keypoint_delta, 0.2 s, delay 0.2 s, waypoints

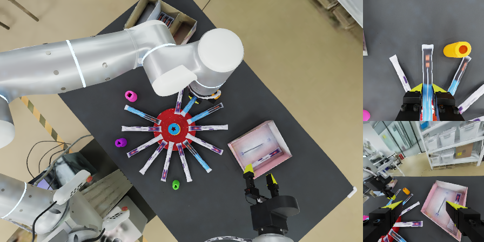R 243 644 -131, 9 64 76, 83 37 -41, 85. L 52 783 128, -9 99 -13, 80 0 -60, 16. Camera 845, 0 100 5, 100 0 0

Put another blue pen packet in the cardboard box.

L475455551487501510513500491
